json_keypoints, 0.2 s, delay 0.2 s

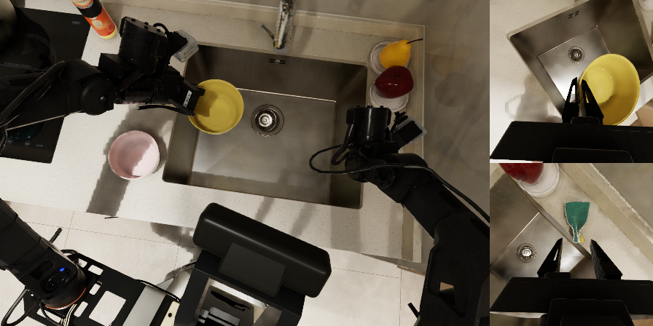R 486 -189 68, 50 -32 -80, -54 -84 0, 47. L 443 215 133, 53 -35 -78, -32 -93 20, 5. Camera 231 21 677, 19 8 -98, 39 -92 0
{"right": {"points": [426.0, -150.7, 163.8, 504.5, -161.1, 67.7, 468.4, -217.2, 67.4]}, "left": {"points": [379.9, 256.8, 226.3, 439.0, 203.3, 135.7, 446.8, 226.1, 130.7]}}

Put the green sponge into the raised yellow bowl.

{"right": {"points": [426.0, -150.6, 163.9, 504.3, -161.2, 67.7, 468.5, -216.9, 67.5]}, "left": {"points": [388.8, 202.3, 222.0, 431.4, 134.3, 132.3, 442.7, 150.1, 127.8]}}
